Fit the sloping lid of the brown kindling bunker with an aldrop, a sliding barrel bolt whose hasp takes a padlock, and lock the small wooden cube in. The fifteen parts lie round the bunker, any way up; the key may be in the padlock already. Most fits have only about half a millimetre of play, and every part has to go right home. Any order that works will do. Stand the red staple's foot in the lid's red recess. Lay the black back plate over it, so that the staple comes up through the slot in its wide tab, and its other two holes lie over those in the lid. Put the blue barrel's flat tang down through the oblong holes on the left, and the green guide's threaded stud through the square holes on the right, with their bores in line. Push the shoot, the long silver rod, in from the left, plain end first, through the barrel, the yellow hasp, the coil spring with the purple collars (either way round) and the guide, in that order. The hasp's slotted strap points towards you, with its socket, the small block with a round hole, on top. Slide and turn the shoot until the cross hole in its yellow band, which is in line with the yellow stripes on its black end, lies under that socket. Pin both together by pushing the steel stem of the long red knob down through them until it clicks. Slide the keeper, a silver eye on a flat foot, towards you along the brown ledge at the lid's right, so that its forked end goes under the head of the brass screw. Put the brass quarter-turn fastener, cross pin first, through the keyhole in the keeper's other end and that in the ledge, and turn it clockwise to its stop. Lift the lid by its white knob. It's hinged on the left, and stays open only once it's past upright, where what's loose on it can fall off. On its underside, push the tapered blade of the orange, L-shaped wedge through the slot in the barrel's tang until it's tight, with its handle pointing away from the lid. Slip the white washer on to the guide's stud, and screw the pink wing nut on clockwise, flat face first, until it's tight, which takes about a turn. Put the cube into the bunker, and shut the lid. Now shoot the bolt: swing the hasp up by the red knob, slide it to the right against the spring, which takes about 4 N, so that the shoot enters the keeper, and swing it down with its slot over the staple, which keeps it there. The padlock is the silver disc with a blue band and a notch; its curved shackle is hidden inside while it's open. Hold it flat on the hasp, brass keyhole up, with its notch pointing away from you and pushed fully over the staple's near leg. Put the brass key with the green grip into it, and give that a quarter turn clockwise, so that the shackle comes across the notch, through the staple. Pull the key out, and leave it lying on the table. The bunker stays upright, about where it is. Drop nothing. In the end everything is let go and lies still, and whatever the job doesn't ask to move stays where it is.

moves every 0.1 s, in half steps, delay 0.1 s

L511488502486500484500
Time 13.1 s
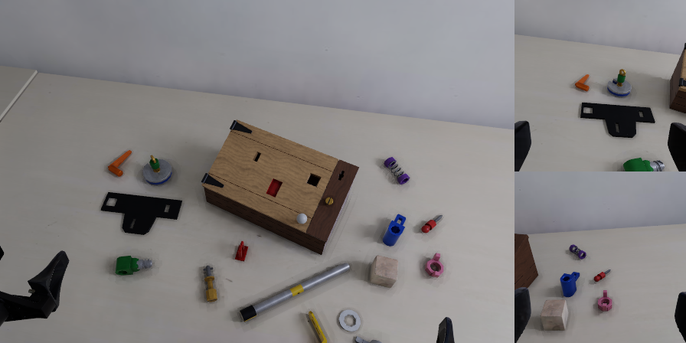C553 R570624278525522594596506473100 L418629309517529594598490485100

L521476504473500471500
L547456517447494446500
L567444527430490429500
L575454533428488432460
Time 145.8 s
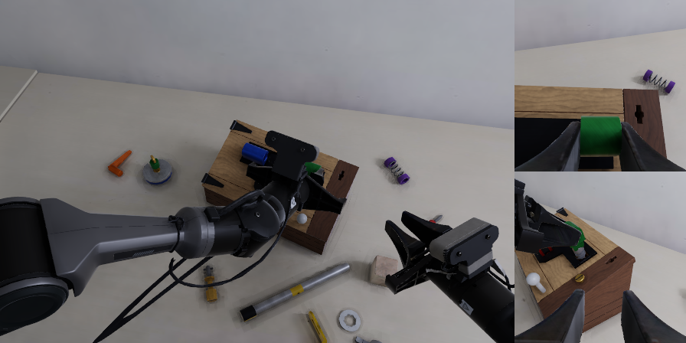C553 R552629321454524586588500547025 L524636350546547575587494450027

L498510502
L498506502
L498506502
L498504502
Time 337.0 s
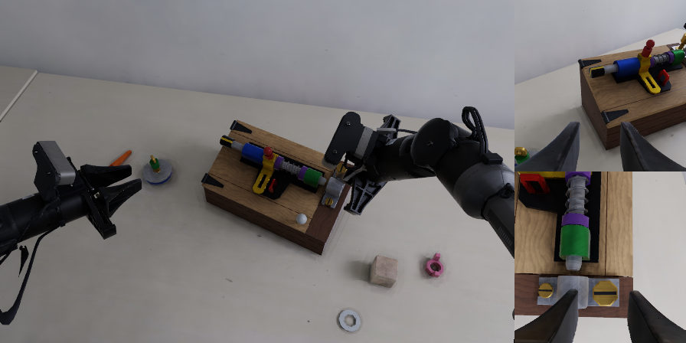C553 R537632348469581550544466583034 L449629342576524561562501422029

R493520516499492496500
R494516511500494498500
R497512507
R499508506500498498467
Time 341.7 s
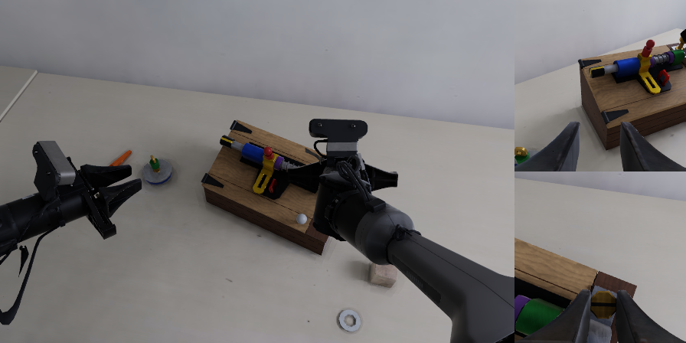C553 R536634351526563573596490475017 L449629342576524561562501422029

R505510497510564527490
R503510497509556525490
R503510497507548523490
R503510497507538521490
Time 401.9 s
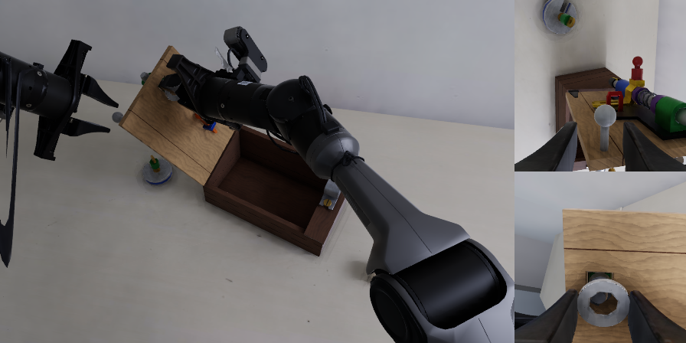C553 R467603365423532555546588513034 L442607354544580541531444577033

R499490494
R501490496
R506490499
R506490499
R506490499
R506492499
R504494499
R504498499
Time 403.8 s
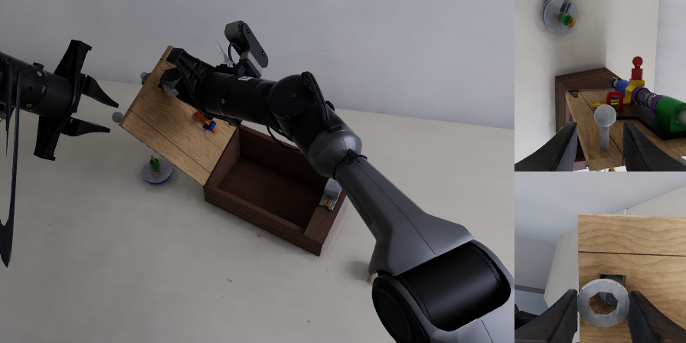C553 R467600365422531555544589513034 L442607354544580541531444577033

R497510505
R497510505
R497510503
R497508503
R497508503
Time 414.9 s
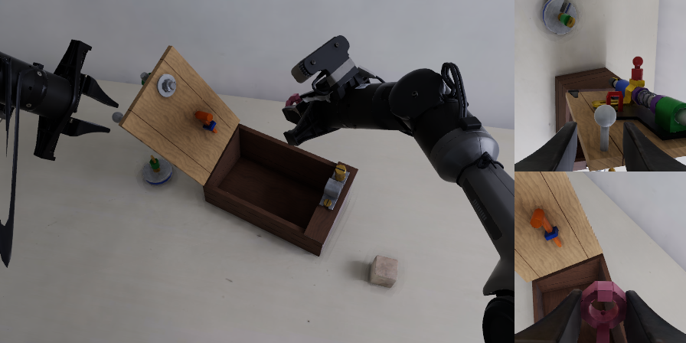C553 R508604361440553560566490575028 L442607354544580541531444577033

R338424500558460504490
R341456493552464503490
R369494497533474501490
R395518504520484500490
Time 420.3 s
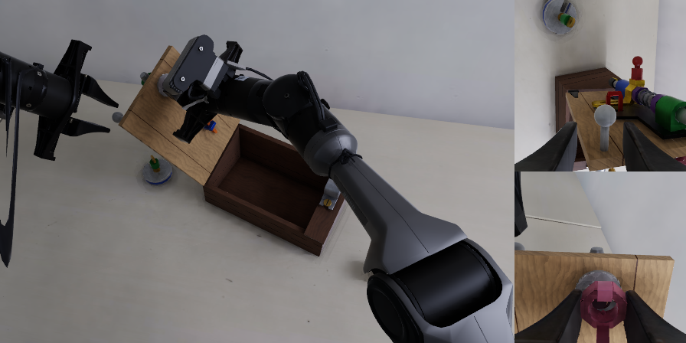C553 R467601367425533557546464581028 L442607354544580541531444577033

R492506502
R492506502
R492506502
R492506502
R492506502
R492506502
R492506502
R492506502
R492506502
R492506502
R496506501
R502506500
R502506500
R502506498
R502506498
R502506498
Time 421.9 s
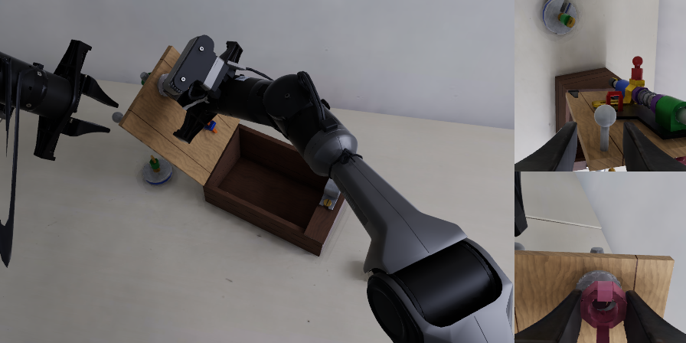C553 R467601367424532557546464581028 L442607354544580541531444577033

R502506500
R502506500
R502504500
R502504500
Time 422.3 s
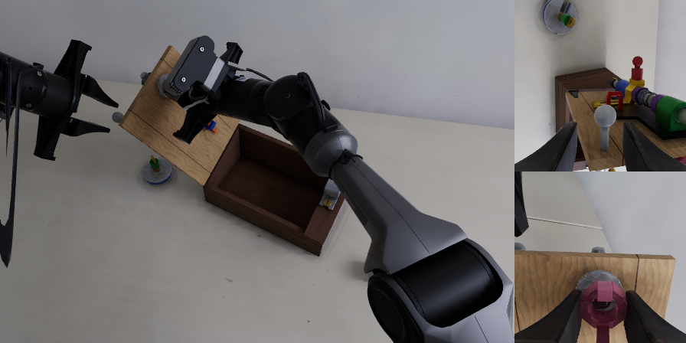C553 R467601366424532557546465582028 L442607354544580541531444577033

hold
hold
hold
hold
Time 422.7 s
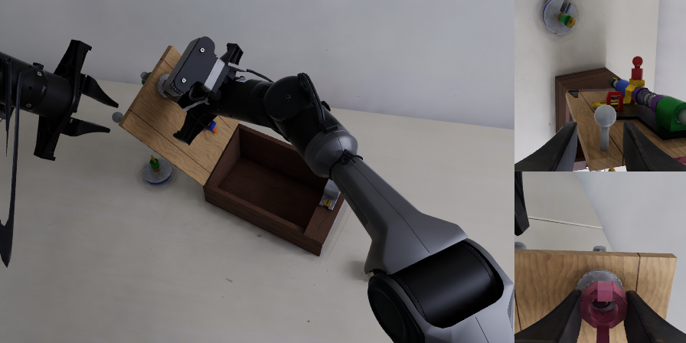C553 R467602366424532557546465582029 L442607354544580541531444577033

R495502497
R490504492
R491504494
R489502496
R489502496
R487502499
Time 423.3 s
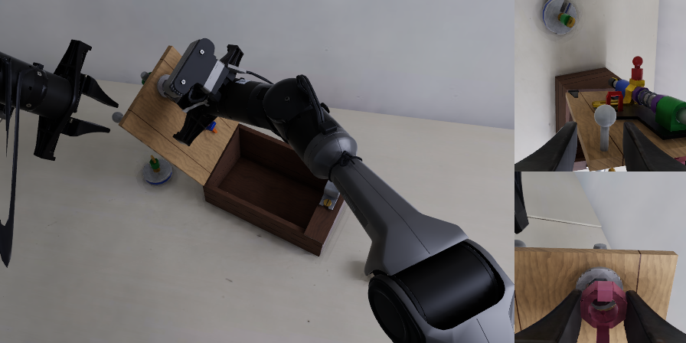C553 R467602366425532557547465581028 L442607354544580541531444577033

R487502499
R487502497
R487502499
R487502499
R487500499
R489502498
R489502496
R489502496
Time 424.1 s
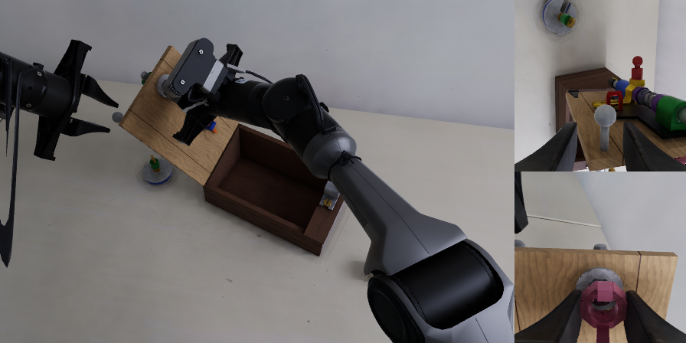C553 R467602366425533557546464581028 L442607354544580541531444577033

R489502496
R489502496
R489502498
R489502498
R489502496
R495500497
R501500496
R503498495
R505498495
R503498495
R503498495
R503498495
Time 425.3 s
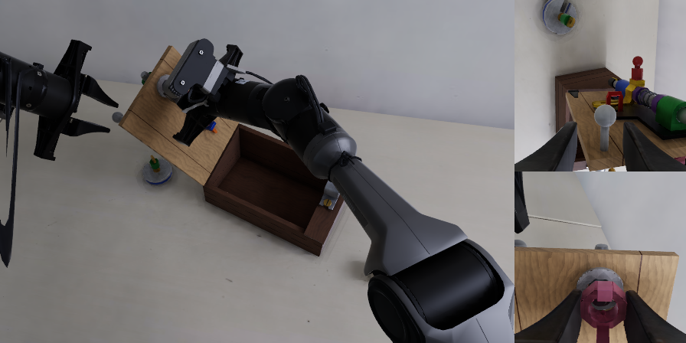C553 R467602366425532557546464581028 L442607354544580541531444577033

R503498495
R503498495
R503498497
R503496497
R502496498
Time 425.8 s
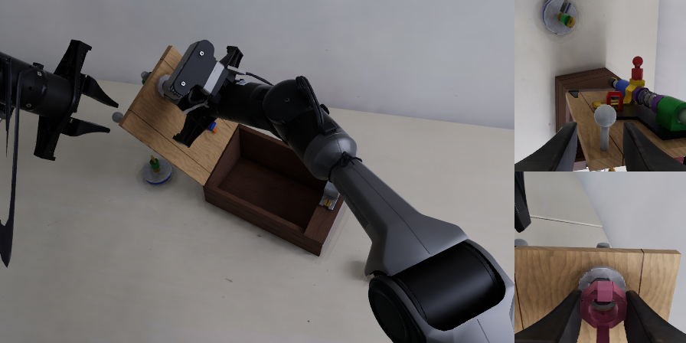C553 R467603366425533557546465581028 L442607354544580541531444577033

R502496498
R500496498
R500496498
R500496498
R500496500
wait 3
R498496498
R495494497
R497494497
R498496498
hold
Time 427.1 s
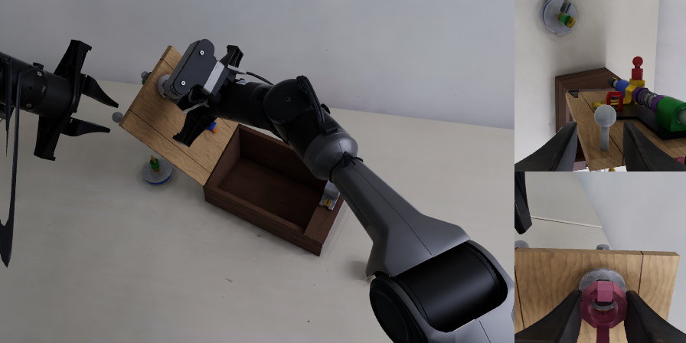C553 R467602366425532557546465581029 L442607354544580541531444577033

hold
hold
R494502501
R492502502
R491502504
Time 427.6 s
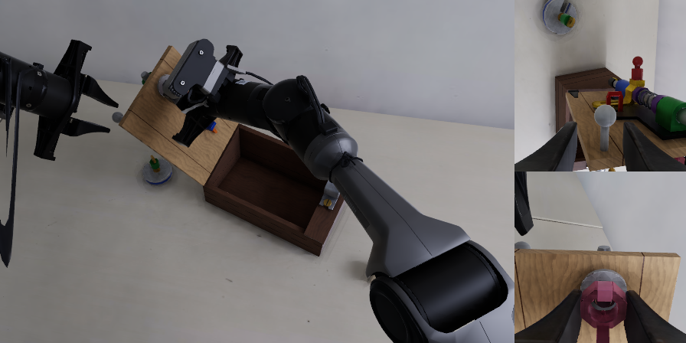C553 R467601365424532557546465581029 L442607354544580541531444577033

R491504504
R493508506
R491508506
R491508506
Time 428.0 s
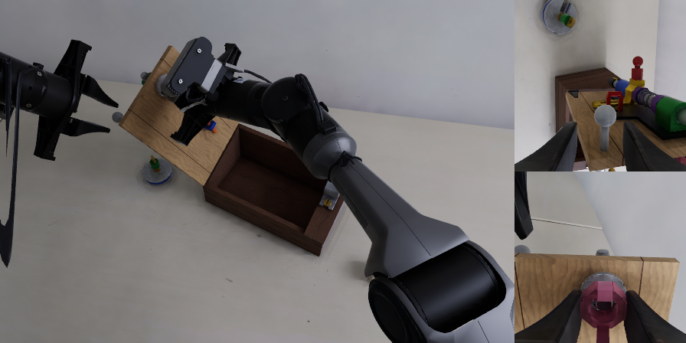C553 R466601366425532557546464581029 L442607354544580541531444577033

R491508504
R493508504
R493508504
R493508504
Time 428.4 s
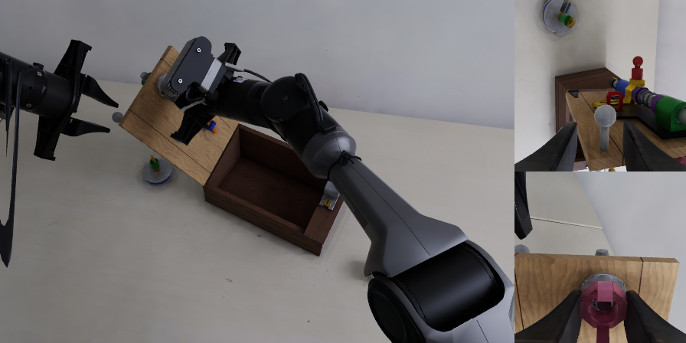C553 R466601366425533557546464581029 L442607354544580541531444577033

R493508504
R492506502
R492506502
R492506502
R492506502
R492506502
R492506502
R492508502
R497508505
R501510506
R503510505
R501510506
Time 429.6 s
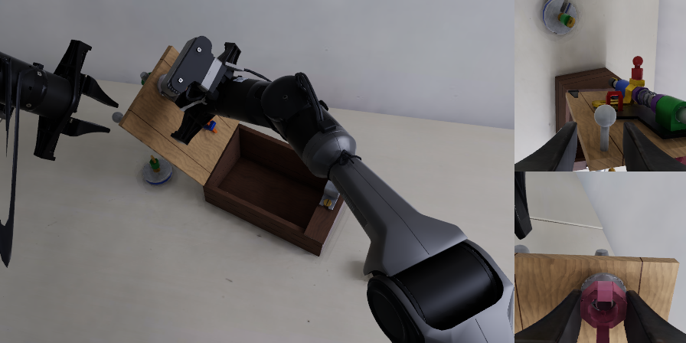C553 R466601366424532557546464581029 L442607354544580541531444577033

R501512506
R503512505
R503512505
R501512506
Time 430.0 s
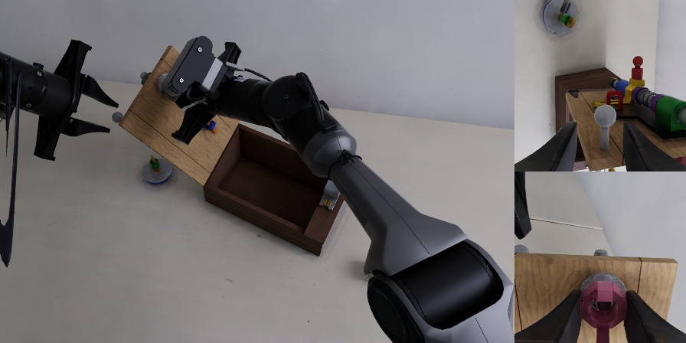C553 R466601366424532557546464581029 L442607354544580541531444577033

R501512504
R501512504
R501512504
R501512504
R501512504
R501512504
R501512504
R503512503
R501512504
R501512504
R503512503
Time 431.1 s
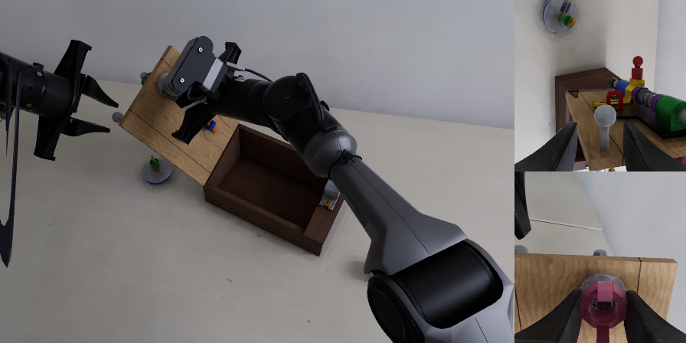C553 R466601366424532557546464581029 L442607354544580541531444577033

R504508501
R506506499
R509504496
R511504494
R515502493
R517498492
R511492494
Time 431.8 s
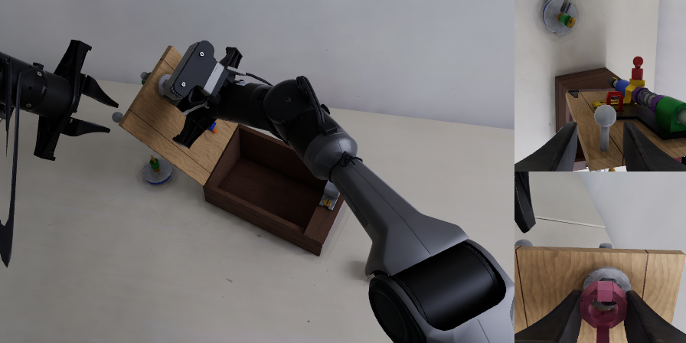C553 R467603365424533556545466582029 L442607354544580541531444577033

R505492495
R505492497
R505492497
R505492497
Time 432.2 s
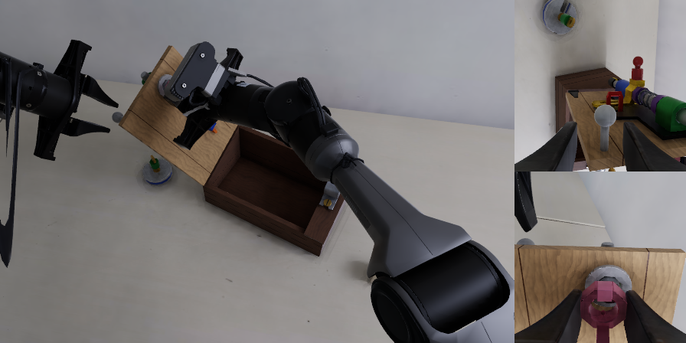C553 R467603365424533556546466582029 L442607354544580541531444577033

R505492497
R503492497
R504492499
R504492501
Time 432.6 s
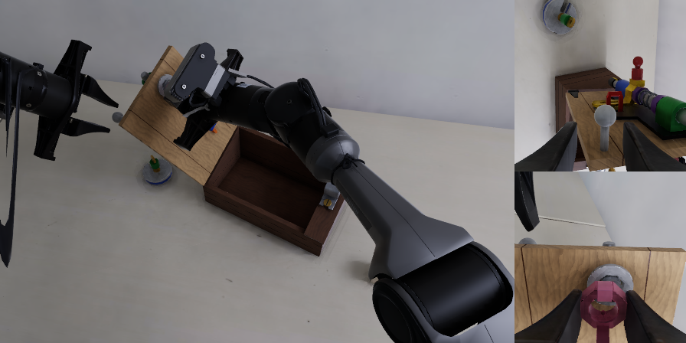C553 R467602364424533556546465582029 L442607354544580541531444577033

R502496502
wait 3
R503500505
R506500511
R502500510
R497502507
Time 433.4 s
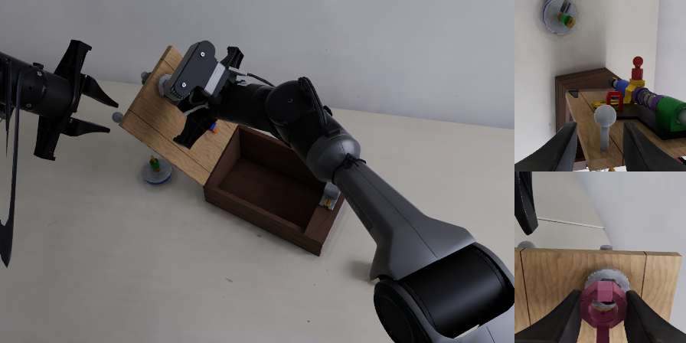C553 R467601364424532557546464581029 L442607354544580541531444577033

R499508506
R499510504
R499510504
R499508504
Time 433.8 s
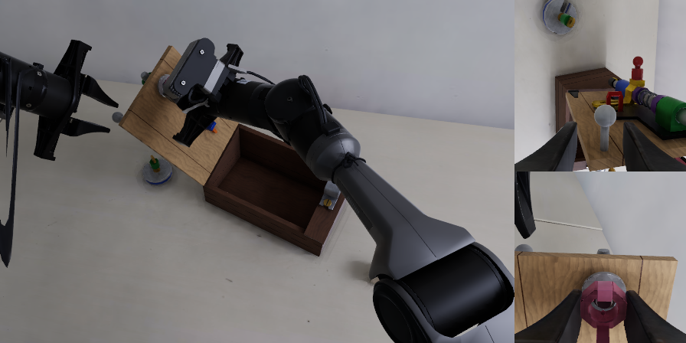C553 R467601365424532557546464581029 L442607354544580541531444577033

R499508504
R500508502
R500506500
hold
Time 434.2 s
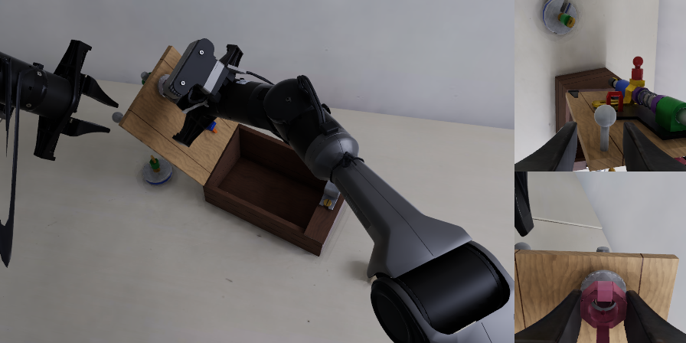C553 R467601365424532557546464581029 L442607354544580541531444577033

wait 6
R496502501
R495504503
R494504501
R494502499
R495500497
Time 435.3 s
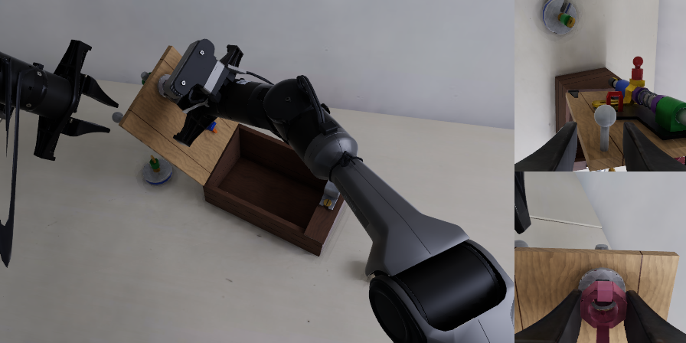C553 R467602366425532557546464581029 L442607354544580541531444577033

R495500497
R495500497
R495500497
R495500497
R495500497
R496500499
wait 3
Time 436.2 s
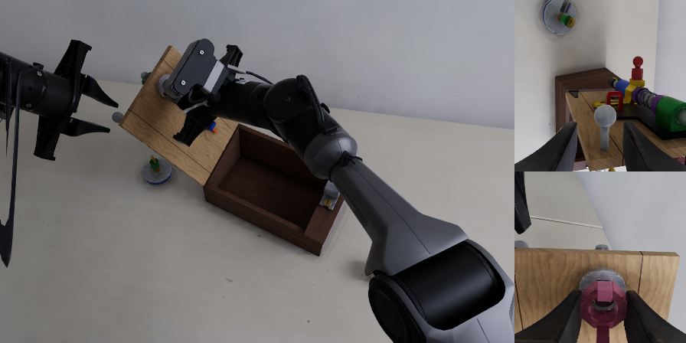C553 R467602366424532557546465581029 L442607354544580541531444577033

hold
R498500500
R496502501
R495502503
R495502503
R497500503
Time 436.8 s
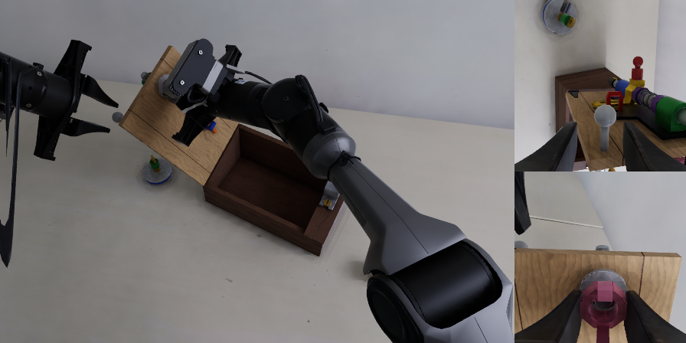C553 R466602366424532557546465582029 L442607354544580541531444577033

hold
hold
hold
R498500500
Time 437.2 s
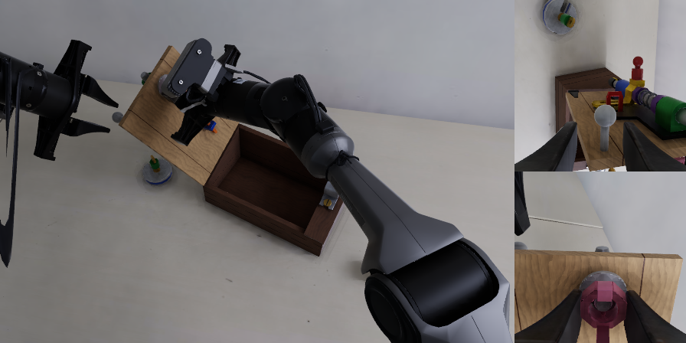C553 R466602366424533557546465582029 L442607354544580541531444577033

R497500503
R495500503
R495502503
R494502501488504509490
R494502501477508517490
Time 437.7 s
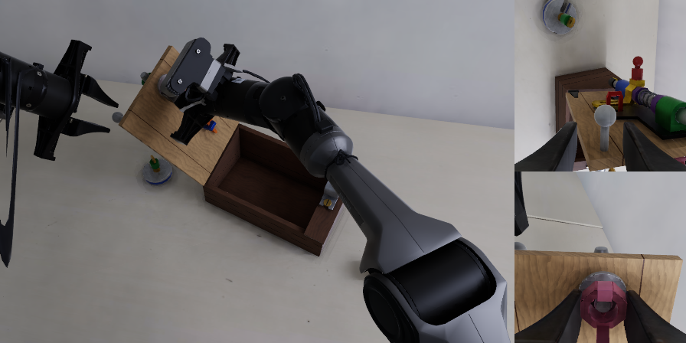C553 R466602367424533557546466582029 L442607354544580541531444577033

R495502503452518535490
R497502503435524549490
R497502503421532560490
R497502505414534565490
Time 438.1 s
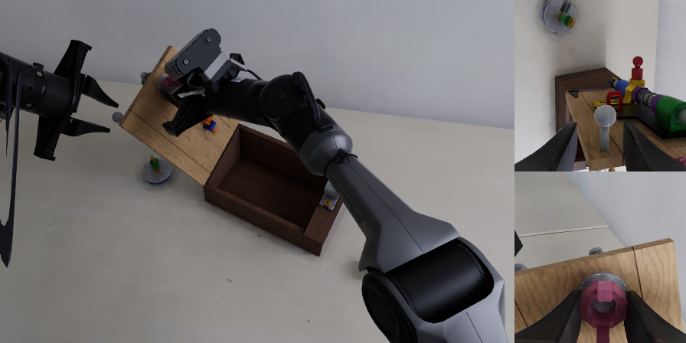C553 R466602367424534556560503580029 L442607354544580541531444577033

R497502505412536568490
R497502505412536568490
R497502505410536568490
R497502505410536568490
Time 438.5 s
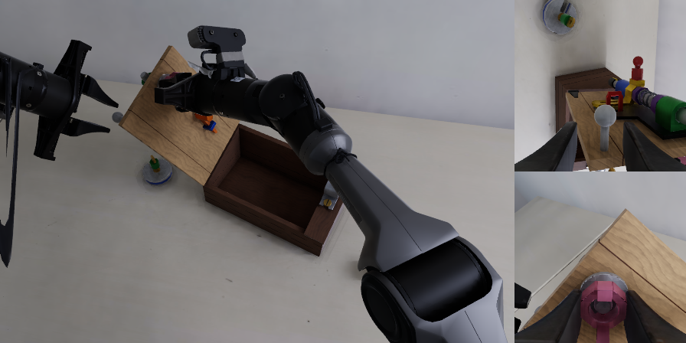C553 R465603367424533555563560550029 L442607354544580541531444577033

R497502505410536568490
R497502505410536568490
R497502505410536568490
R497502505410536568490
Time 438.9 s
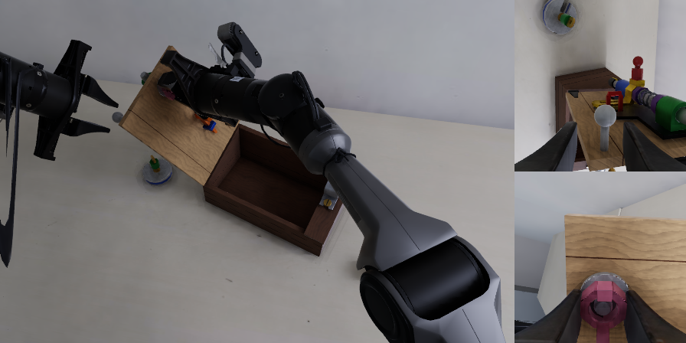C553 R465602367423533555539592499029 L442607354544580541531444577033

R497502505410536568490
R495502503410536568490
R495502503410536568490
R494502501410536568490
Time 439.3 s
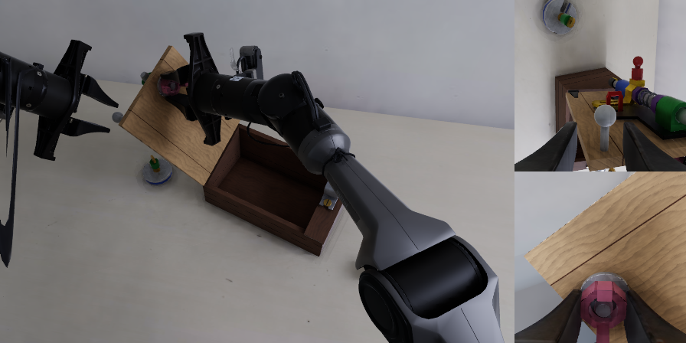C553 R465602367423532555500586449029 L442607354544580541531444577033

R494500501410536568490
R494500501410536568490
R494500501412536568490
R496500501416534565490
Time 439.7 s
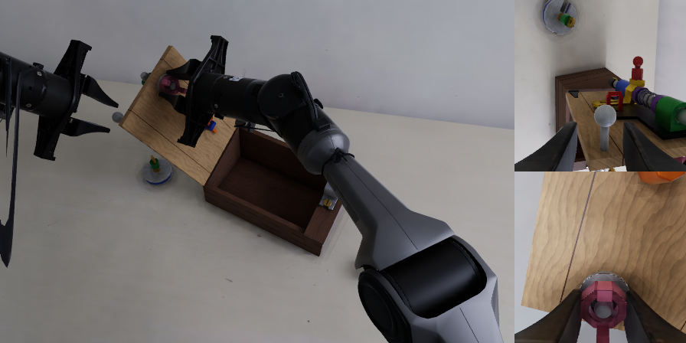C553 R464602367423532555460544419029 L442607354544580541531444577033

R496500501426530557490
R496502501435526551490
R496502501451520537490
R496502501463516528490
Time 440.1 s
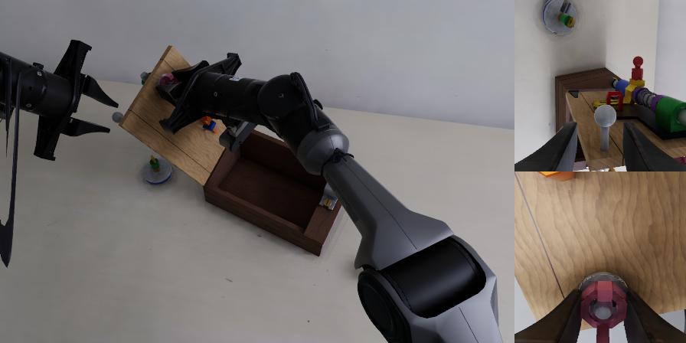C553 R464602368423531556441500419029 L442607354544580541531444577033

R496500501479510517490
R496500501490506508490
R498500498497504505528
R496500499498502502528
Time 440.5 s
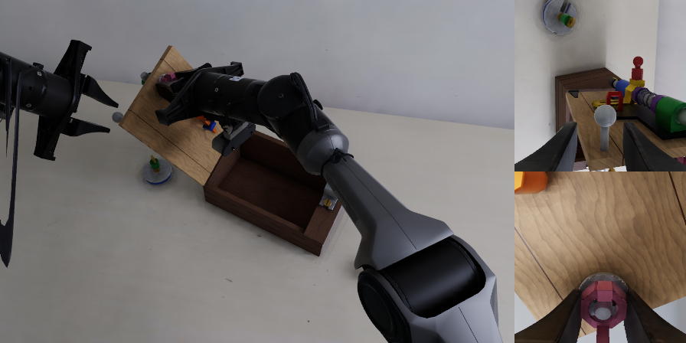C553 R464602368423531556439489422033 L442607354544580541531444577033

R496502501498502502523
R500502500
R503502503
R503502503
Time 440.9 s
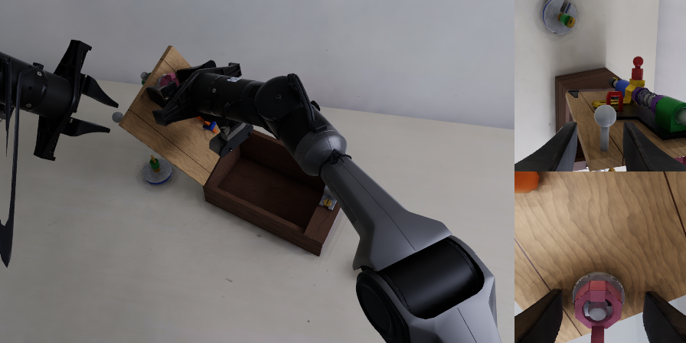C553 R463602367423531556439488422055 L442607354544580541531444577033

hold
R502502500516494486500
R502502500533488474500
R502502500564478454500
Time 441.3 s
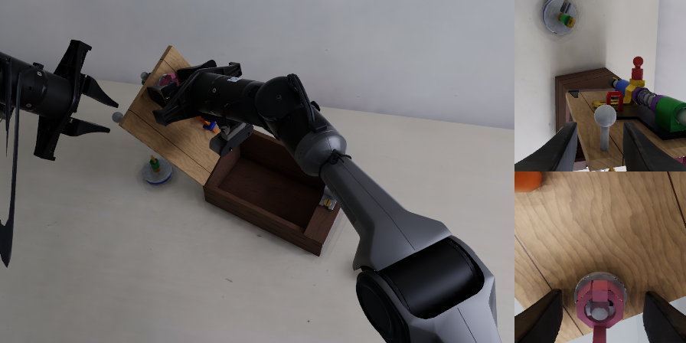C553 R464602367423531556440495420055 L442607354544580541531444577033

R502502500585470437500
R500498500597464428500
R500494498603462425500
R500492498606462422500
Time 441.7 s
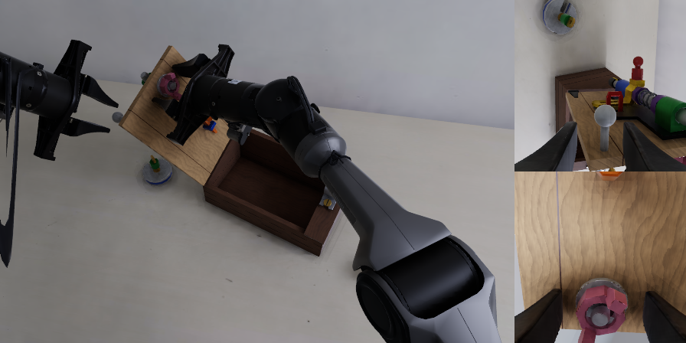C553 R464603368423531556464552423055 L442607354544580541531444577033

R500494498608460422500
R500494498606460422500
R502494498606462422500
R502494500606462420500
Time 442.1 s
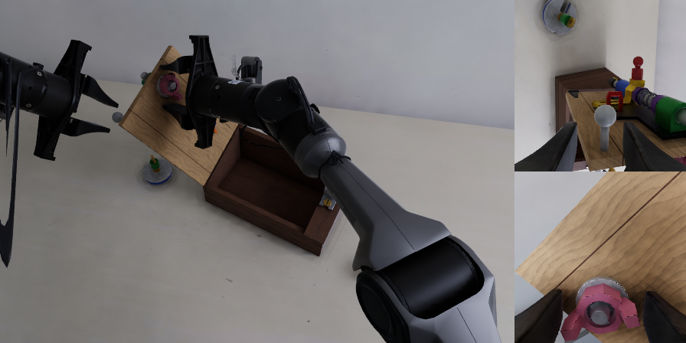C553 R464603368423531556510592463055 L442607354544580541531444577033

R504494499606460420500
R504490499608460420500
R504490499608460420500
R503492497608460420500
